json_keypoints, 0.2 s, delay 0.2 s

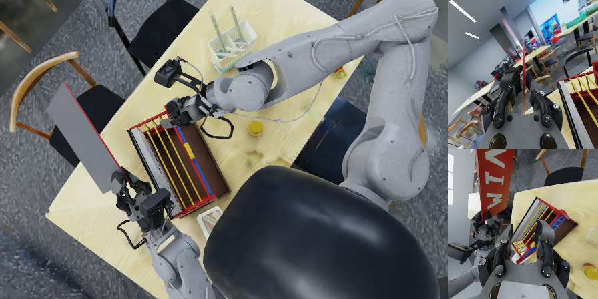R 435 -93 348, 56 59 -58, 20 -77 -61, 45. L 440 77 358, 90 -34 25, -16 -82 -55, 5. Camera 196 -3 1179, 10 -13 -99, -80 -60 0
{"right": {"points": [367.5, -164.7, 416.8, 428.5, -68.4, 367.4, 441.1, -118.4, 328.0]}, "left": {"points": [331.6, 118.5, 327.7, 438.2, 67.0, 351.1, 442.2, 87.8, 365.0]}}

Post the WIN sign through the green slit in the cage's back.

{"right": {"points": [332.7, -199.8, 379.1, 393.7, -98.4, 336.2, 414.6, -157.1, 293.7]}, "left": {"points": [327.1, 141.9, 332.1, 435.0, 94.1, 355.6, 439.2, 111.7, 364.0]}}
